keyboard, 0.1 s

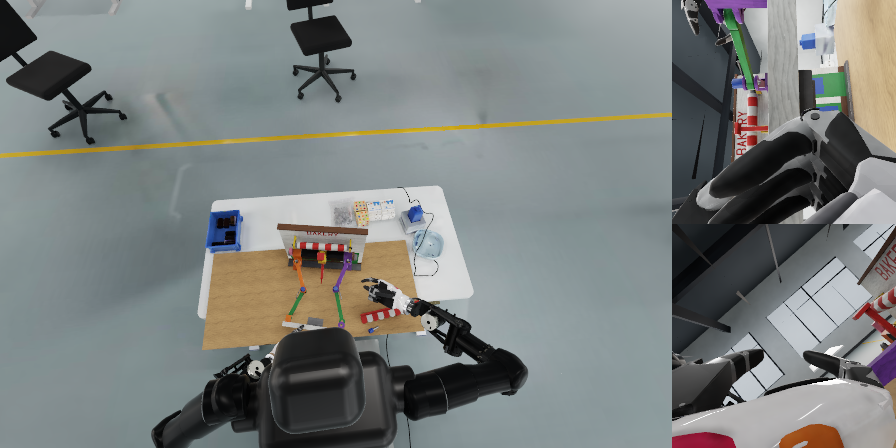R 97 1022 331, -90 -40 17, -15 66 74, 31, tips -25 118 189, -26 169 196, -32 130 140, -50 131 137, -69 135 136. L -122 1181 220, 60 -12 79, -1 99 16, 23, tips 25 125 189, 26 170 194, 33 132 138, 50 134 137, 68 137 134. Camera 1314, 0 87 49, 100 0 0

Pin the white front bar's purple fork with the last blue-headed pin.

R> z6 L> w1 q1 x23
